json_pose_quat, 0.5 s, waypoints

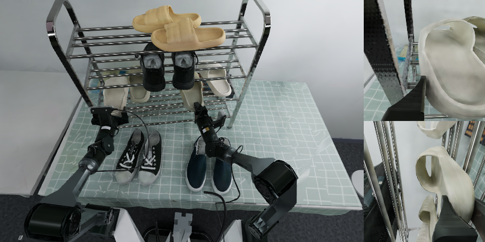R 438 -49 234, 94 33 -6, -5 -4 -100, 27. L 385 306 247, 95 12 -28, 12 -99 0, 85. Camera -113 10 907, 57 1 -82, 5 -100 3
{"right": {"position": [0.438, -0.049, 0.234], "rotation": [0.556, -0.597, 0.416, -0.402], "gripper": 0.027}, "left": {"position": [0.385, 0.306, 0.247], "rotation": [0.036, -0.797, -0.049, -0.601], "gripper": 0.085}}

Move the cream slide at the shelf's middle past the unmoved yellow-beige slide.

{"right": {"position": [0.452, -0.046, 0.229], "rotation": [0.555, -0.594, 0.423, -0.400], "gripper": 0.000}, "left": {"position": [0.403, 0.312, 0.238], "rotation": [0.038, -0.795, -0.059, -0.602], "gripper": 0.044}}
